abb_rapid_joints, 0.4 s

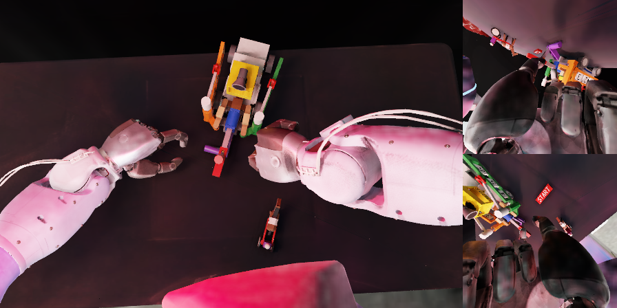R joints 139 -33 -57 120 -117 0 -1, 389 -84 198, 41 -16 -90, -37 -93 -1, 28, tips -52 -70 199, -47 -106 199, -28 -75 101, -8 -76 93, 11 -84 84. L joints 71 -50 -13 78 -86 -27 31, 435 112 87, -4 -67 -74, 89 -36 28, 23, tips -47 79 194, -45 110 193, -28 79 97, -7 80 91, 12 87 82. Camera 240 24 946, 20 -2 -98, -11 -99 0
T_ROB_R: MoveAbsJ [138.7,-33.0,-56.8,120.0,-117.4,-0.1,-0.7], vmax, fine, tool0;
T_ROB_R: g_MoveTo 27.5;
T_ROB_R: Set_thumb [-51.6,-70.2,198.9];
T_ROB_R: Set_index [-47.4,-105.5,198.8];
T_ROB_R: Set_middle [-28.2,-74.6,100.9];
T_ROB_R: Set_ring [-8.3,-75.7,92.6];
T_ROB_R: Set_little [11.3,-83.9,83.7];
T_ROB_L: MoveAbsJ [71.0,-50.4,-12.8,78.0,-85.5,-26.5,31.1], vmax, fine, tool0;
T_ROB_L: g_MoveTo 22.9;
T_ROB_L: Set_thumb [-46.9,79.1,194.3];
T_ROB_L: Set_index [-45.2,109.9,192.9];
T_ROB_L: Set_middle [-27.6,78.8,96.6];
T_ROB_L: Set_ring [-6.9,80.2,90.7];
T_ROB_L: Set_little [12.4,86.7,82.2];

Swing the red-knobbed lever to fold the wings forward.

T_ROB_R: MoveAbsJ [141.2,-35.3,-58.1,121.9,-118.2,-0.2,0.5], vmax, fine, tool0;
T_ROB_R: g_MoveTo 29.9;
T_ROB_R: Set_thumb [-51.5,-70.5,198.8];
T_ROB_R: Set_index [-47.2,-105.1,198.6];
T_ROB_L: g_MoveTo 25.9;
T_ROB_L: Set_thumb [-46.7,79.6,194.1];
T_ROB_L: Set_index [-45.0,109.3,192.6];
T_ROB_L: Set_middle [-27.8,78.9,96.4];
T_ROB_L: Set_ring [-6.9,80.1,90.8];
